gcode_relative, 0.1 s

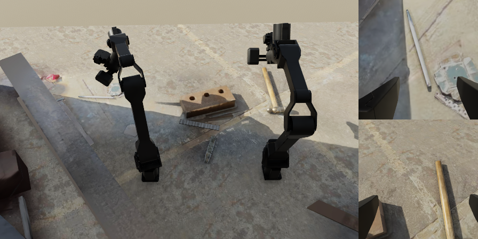R 356 -232 277, 76 0 -66, -2 -100 -1, 86. L 414 429 136, 15 47 -87, 94 -33 -2, 53. Camera -685 114 1097, 66 0 -75, -1 -100 -1

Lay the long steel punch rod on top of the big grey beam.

T2 G91 G1 X2.6 Y11.5 Z-9.4 A-1.3 B0.3 C4.4 S48.7
